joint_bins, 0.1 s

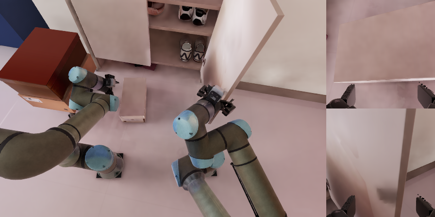R joints 113 -149 134 -115 -147 226, 204 -280 437, 65 -63 -42, -70 -71 0, 87. L joints 79 -102 139 -151 -108 -100, 419 242 156, 32 -38 -87, -94 1 -34, 88. Camera -189 -9 1041, 48 -3 -88, -2 -100 2

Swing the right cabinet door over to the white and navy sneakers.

117 129 129 118 137 117 255 128 128 128 128 128 128 255
